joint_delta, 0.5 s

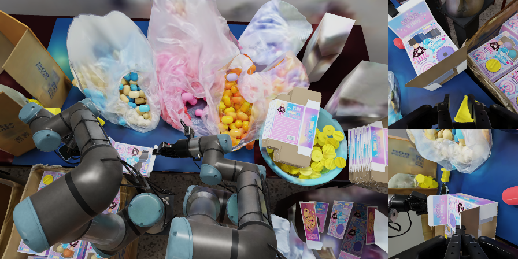R joints 79 -111 159 -119 -28 163, 236 161 124, 2 90 -44, -8 -44 -89, 1. L joints 126 -85 119 -103 -105 -7, 260 432 94, -13 -42 -90, -73 65 -19, 34. Camera -103 0 1209, 38 0 -93, 0 -100 0

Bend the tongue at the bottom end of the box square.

R500500500500500500499 L474421526479533655499
